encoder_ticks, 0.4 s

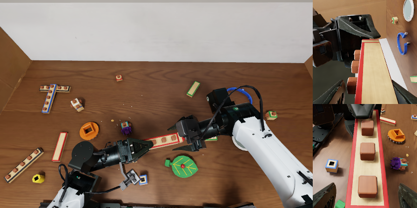R joints 16 86 65 -60 -62 -90, 229 -37 211, -16 87 -46, 96 25 14, 62. L joints -18 52 12 39 56 100, 202 42 221, 30 -95 -2, 14 7 -99, 43. Camera 54 4 754, 49 3 -87, 3 -100 -2
2225,3030,2787,1360,1340,1029,62,1842,2639,2183,2490,2685,3183,43

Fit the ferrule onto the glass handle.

2224,3025,2789,1355,1334,1030,0,1842,2639,2183,2490,2686,3183,0
